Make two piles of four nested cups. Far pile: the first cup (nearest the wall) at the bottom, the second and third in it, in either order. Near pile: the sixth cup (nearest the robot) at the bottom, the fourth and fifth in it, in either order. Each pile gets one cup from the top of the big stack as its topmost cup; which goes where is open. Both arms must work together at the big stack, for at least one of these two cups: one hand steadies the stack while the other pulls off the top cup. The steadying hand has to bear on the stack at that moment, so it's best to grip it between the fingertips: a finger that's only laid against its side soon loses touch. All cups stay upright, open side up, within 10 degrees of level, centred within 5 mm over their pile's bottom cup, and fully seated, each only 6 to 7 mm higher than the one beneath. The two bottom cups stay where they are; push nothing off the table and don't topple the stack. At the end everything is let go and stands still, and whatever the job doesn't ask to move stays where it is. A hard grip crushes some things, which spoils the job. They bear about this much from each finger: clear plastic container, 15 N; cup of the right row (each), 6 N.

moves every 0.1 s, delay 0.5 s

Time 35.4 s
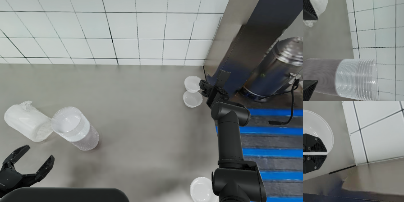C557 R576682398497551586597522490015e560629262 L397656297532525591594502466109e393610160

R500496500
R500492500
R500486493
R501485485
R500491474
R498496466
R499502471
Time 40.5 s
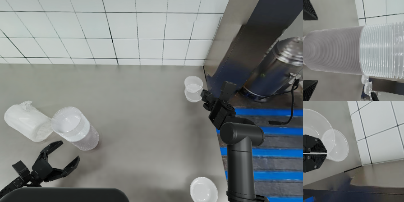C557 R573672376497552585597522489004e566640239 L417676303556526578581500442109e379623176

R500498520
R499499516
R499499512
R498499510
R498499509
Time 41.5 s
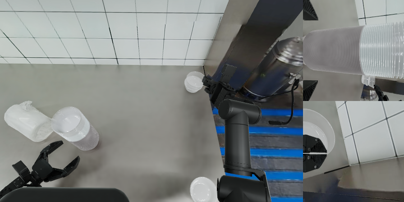C557 R576670395498552585597522489004e564631257 L417676303557526578581500441109e379623176

R498499504
R498499502
R497500502
R497500501
R497499501
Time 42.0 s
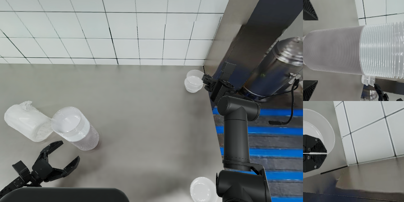C557 R577670398498552585597522489004e563629260 L417676303557526578581500441109e379623176

R498499501
hold
hold
hold
hold
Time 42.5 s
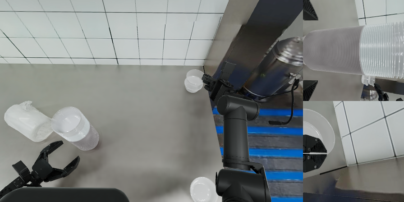C557 R577669398497552586597522489004e563629261 L417676303557526578581500441109e379623176

R500508500 L502500503
R501516500498500500500 L503500505
R500525499497500499500 L506500509
R500525501 L509499512
R499521500 L511498514
R500514499 L511498514
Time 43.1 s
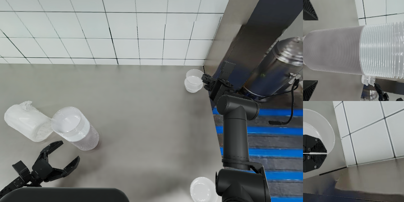C557 R576670399497551586597522490004e562628261 L418676303557526578581500441109e379623176

R501505500499500500514 L509498513
R500501500499500500514 L509497511
R500491501500500500511 L506498508
R500486500 L504498504
R502483500 L502499503
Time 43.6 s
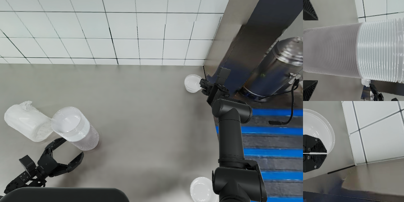C557 R576681398498554584597521489005e561628262 L422677309557526578581500441109e379627180

R504490499 L501499502
R504493499
R503494499
R503492500
R503492500
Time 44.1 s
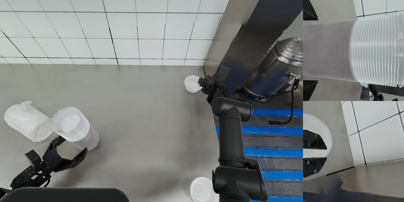C557 R575677399497554584597521490017e561628263 L424676312557526578581500441109e379629182

R503491500
R503492500
R503492500
R503495500 L500500500500499500495
R504496500 L500500500500499500495
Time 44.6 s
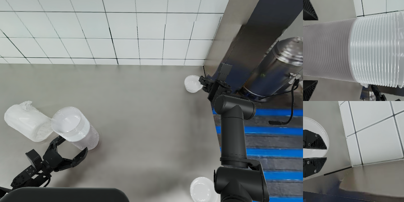C557 R576673398497555584597521490017e562628262 L424676312557526578581500441109e379629182

R503498499 L501501499500500500495
R503498499 L501501499499500500494
R503499499 L500501499499500500494
R503501499 L500500500500500500494
R502501499 L500500500500500500494
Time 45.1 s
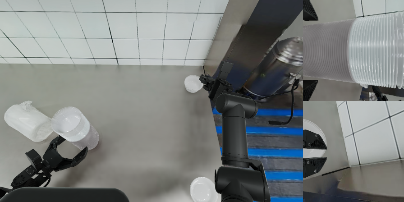C557 R576672398497554584597521490017e562627262 L424676313556525579581500442106e379629182

L500500500500500500495
L500500500500500500495
L500500500500500500507
hold
hold
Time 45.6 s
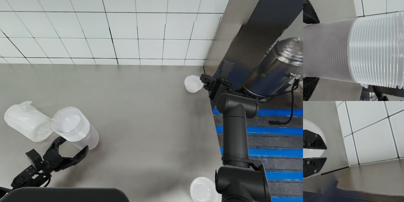C557 R576671398497554584597521489017e563627262 L424676312556526579581500442100e379629182

hold
hold
R497497501e500500500
R488490504501499501500e500500500
R473480506503497502500e499500500
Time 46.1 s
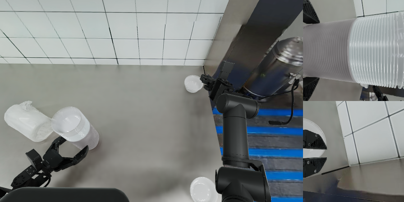C557 R576671398498554584597521489017e563627262 L424676312556526579581500442100e379629182

R458470507504495502500e499501500
R444464505504494502500e498501500
R431461501504492503500e498502500
R418458493504489503500e498502500
R407457483503486503500e497502499
R399459470502484503500e497503499
R394461457502482502500e497503499
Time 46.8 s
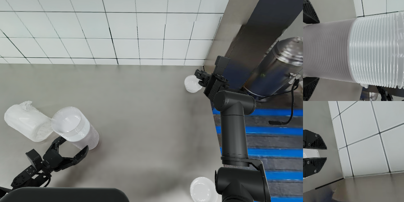C557 R561660401492550586597525495017e562628262 L424676312556526579581500442100e379629182

R392466443501480501500e497503499
R397473429500478499500e497503499
R405478418500477497500e498503499
R416482411500477497500e498502499
R428487407500478496500e498502499
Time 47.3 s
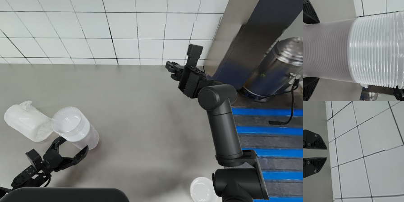C557 R513637389468545583593532519017e561629262 L424676312556526579581500442100e379629182

R442492408500479495500e498502499
R454495412501480495500e497502499
R467496423502483495500e498502499
R477499436501485496500e498501500
R485500453501489497500e499501500
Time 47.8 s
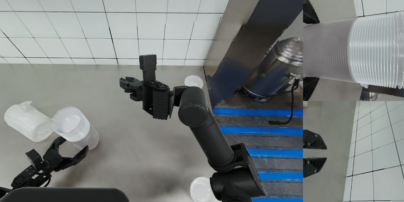C557 R467626347440547564580530553017e560630261 L424676312556526579581500442100e379629182

R492500473501494498500e499500500
R496501488501497499500e500500500
R499501498
hold
hold
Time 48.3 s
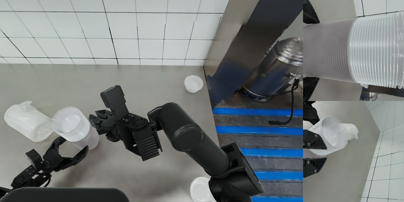C557 R451624311428551546563524574017e559631261 L424676312556526579581500442100e379629182

hold
R494501505
R489501509
R479500516
R474500521
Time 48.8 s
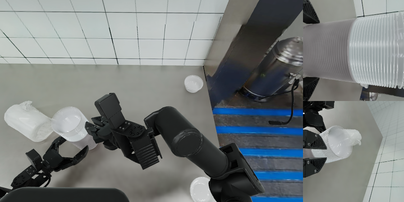C557 R450624308427552545562522575017e557631262 L424676312556526579581500442100e379629182

R480500515
R480500515
R475502521e486488517
R481501514e494487514
R488504509
R487509509
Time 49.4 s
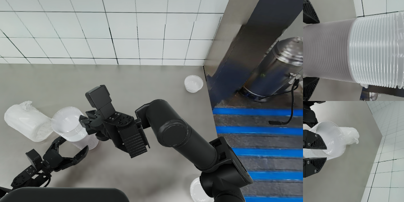C557 R441625316427552545562522575017e551629267 L424676312556526579581500442100e379629182

R489509507
R493506503e503494504
R496503502e506493504
R500502501
R500500500500500500488
